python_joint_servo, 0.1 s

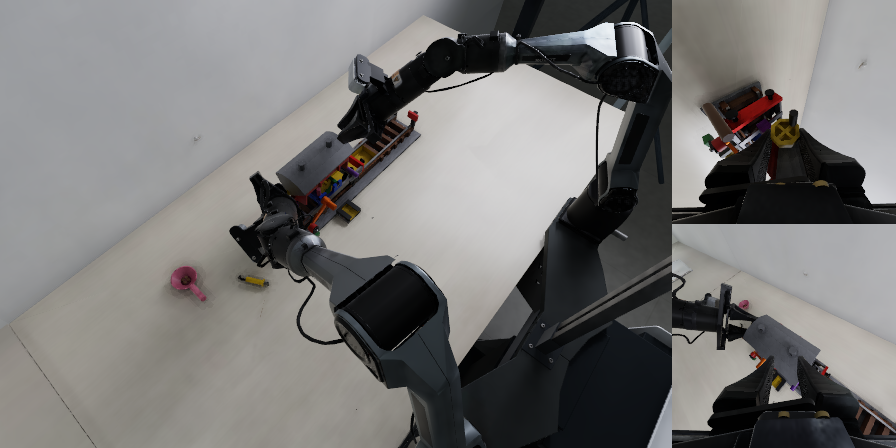R joints 25 111 -89 30 34 -29, 459 -30 214, 50 53 -69, 61 -78 -15, 31. L joints -9 117 -71 -84 24 -14, 491 129 122, 60 -50 -63, 72 -1 70, 36. Camera 103 413 797, 34 -40 -85, -76 -65 0
right.servo_j([0.434, 1.939, -1.555, 0.516, 0.590, -0.510])
right.gripper.move(0.031)
left.servo_j([-0.152, 2.039, -1.235, -1.461, 0.416, -0.251])
left.gripper.move(0.036)

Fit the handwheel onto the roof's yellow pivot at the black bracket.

right.servo_j([0.428, 1.932, -1.528, 0.617, 0.551, -0.380])
right.gripper.move(0.030)
left.servo_j([-0.153, 2.035, -1.228, -1.472, 0.401, -0.247])
left.gripper.move(0.000)
